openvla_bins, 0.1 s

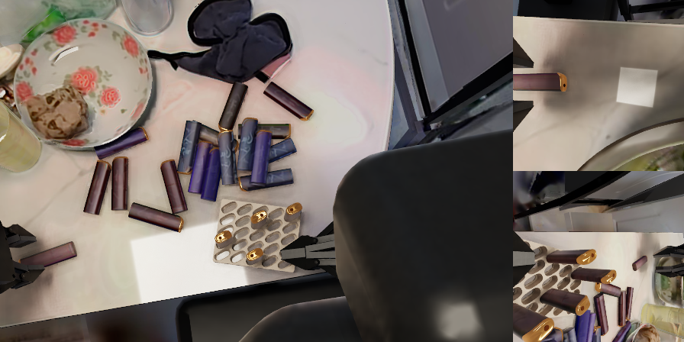R 52 113 840, -83 16 54, -5 -98 21, 0. L -302 112 815, 22 13 97, -33 -92 20, 33. Camera 874, 0 -22 -97

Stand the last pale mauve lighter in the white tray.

128 128 128 128 128 128 0 128 131 137 128 128 128 82
